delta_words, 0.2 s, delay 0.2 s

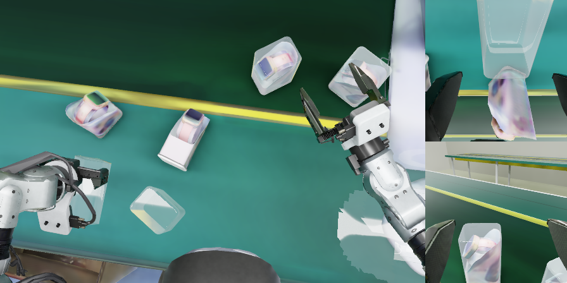R 156 676 199, -45 0 89, 89 2 45, 81. L -265 777 71, 3 97 25, -98 -2 17, 82. Camera 874, -4 99 15, 100 4 0

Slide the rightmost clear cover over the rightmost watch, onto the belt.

R open 1 L down 24 away 6 tipnear 4 open 1
